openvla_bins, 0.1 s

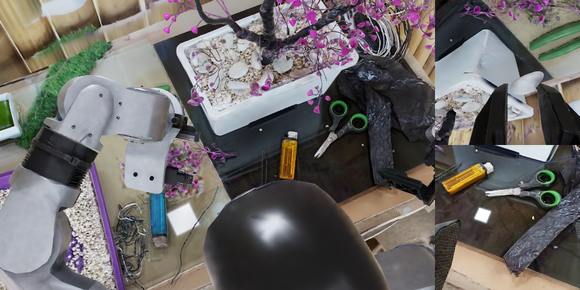R 262 10 719, -60 -27 75, 70 -64 33, 82. L -65 -30 682, 9 -1 100, -98 -19 9, 20. Camera 761, 0 -43 -90

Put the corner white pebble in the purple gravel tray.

128 128 128 128 128 128 255 117 134 131 127 127 127 21
